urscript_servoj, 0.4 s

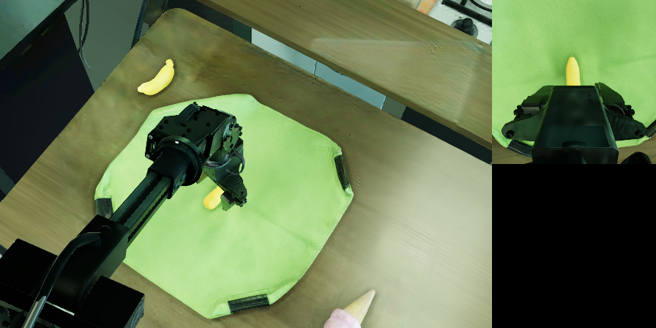R joints 10 21 11 0 59 21, 339 58 41, 0 0 -100, -21 -98 0, 46. Camera 105 -140 756, 36 23 -91, 55 -84 0
servoj([0.1755, 0.3672, 0.1908, -0.0035, 1.0247, 0.3744])
rq_move(44)

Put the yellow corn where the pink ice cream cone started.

servoj([0.1682, 0.3972, 0.2038, -0.0034, 0.9976, 0.3683])
rq_move(47)
